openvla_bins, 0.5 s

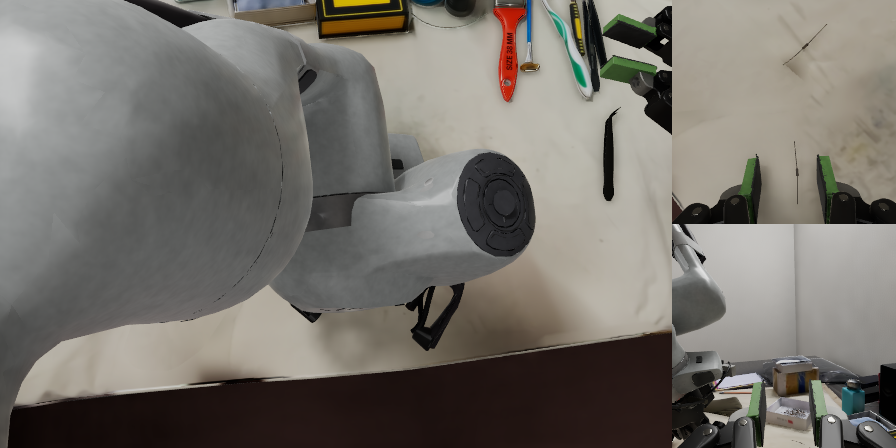R 243 -150 718, -94 -26 -21, 17 -91 39, 35. L -25 41 851, -38 15 91, 55 -75 36, 44. Camera 841, 2 -39 -92

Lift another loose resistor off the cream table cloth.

128 128 128 128 128 128 102 128 131 134 128 128 129 128
